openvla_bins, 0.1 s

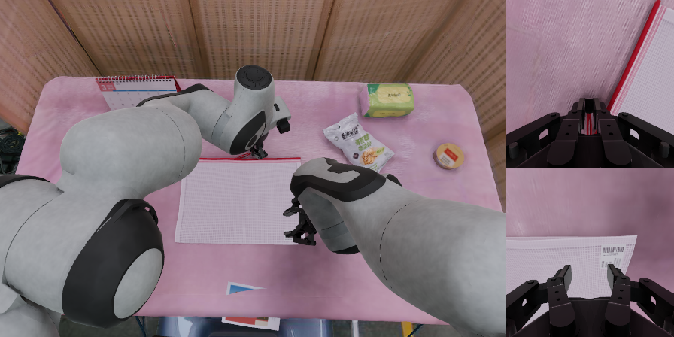R 97 146 832, -51 32 80, 0 93 -37, 45. L 4 -55 912, 0 38 93, 40 85 -35, 10. Camera 850, 0 -37 -93

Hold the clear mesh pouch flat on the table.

128 128 128 128 128 128 135 116 128 128 128 128 128 0
